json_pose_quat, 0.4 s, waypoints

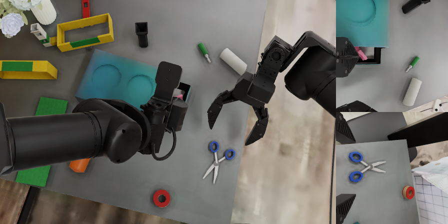R 388 -101 55, -57 37 -74, 55 84 0, 92. L 485 25 89, 45 -21 -87, -43 -90 0, 0. Camera 197 81 901, 31 -4 -95, -12 -99 0
{"right": {"position": [0.388, -0.101, 0.055], "rotation": [0.348, -0.266, -0.893, -0.105], "gripper": 0.092}, "left": {"position": [0.485, 0.025, 0.089], "rotation": [0.057, 0.943, -0.211, 0.251], "gripper": 0.000}}

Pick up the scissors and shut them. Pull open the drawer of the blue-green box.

{"right": {"position": [0.359, -0.086, 0.021], "rotation": [0.350, -0.267, -0.892, -0.105]}, "left": {"position": [0.486, 0.025, 0.088]}}
